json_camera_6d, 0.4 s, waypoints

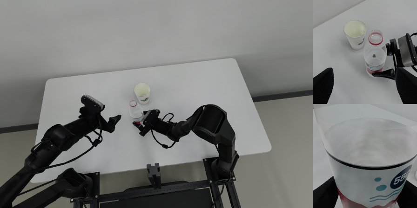R -84 71 927, -77 -23 60, 53 -76 39, 63. L -176 33 715, 43 -29 85, 84 47 -27, 70. Camera 940, -2 -46 -89
{"right": {"position": [-0.084, 0.071, 0.927], "rotation": [-0.364, -0.613, -0.701, 0.526, -0.757, 0.388], "gripper": 0.063}, "left": {"position": [-0.176, 0.033, 0.715], "rotation": [0.328, -0.832, -0.448, 0.839, 0.474, -0.267], "gripper": 0.070}}

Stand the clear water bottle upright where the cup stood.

{"right": {"position": [-0.110, 0.067, 0.907], "rotation": [-0.307, -0.578, -0.756, 0.489, -0.777, 0.395], "gripper": 0.053}, "left": {"position": [-0.158, 0.017, 0.713], "rotation": [0.331, -0.820, -0.466, 0.827, 0.490, -0.275], "gripper": 0.070}}
